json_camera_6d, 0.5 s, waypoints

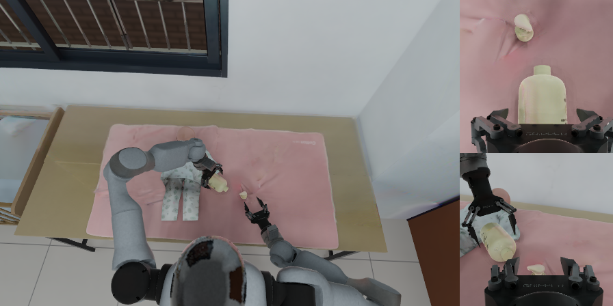R 101 228 1258, -35 -61 71, 93 -32 19, 62. L -69 152 1381, 31 56 77, -60 74 -30, 101. Camera 1333, 2 -47 -88
{"right": {"position": [0.101, 0.228, 1.258], "rotation": [-0.107, -0.725, -0.680, 0.929, -0.317, 0.191], "gripper": 0.062}, "left": {"position": [-0.069, 0.152, 1.381], "rotation": [0.738, 0.370, -0.564, -0.600, 0.742, -0.298], "gripper": 0.101}}

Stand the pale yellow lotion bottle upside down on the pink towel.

{"right": {"position": [0.101, 0.228, 1.258], "rotation": [-0.107, -0.725, -0.680, 0.929, -0.316, 0.191], "gripper": 0.063}, "left": {"position": [-0.068, 0.158, 1.390], "rotation": [0.739, 0.376, -0.559, -0.601, 0.743, -0.295], "gripper": 0.061}}
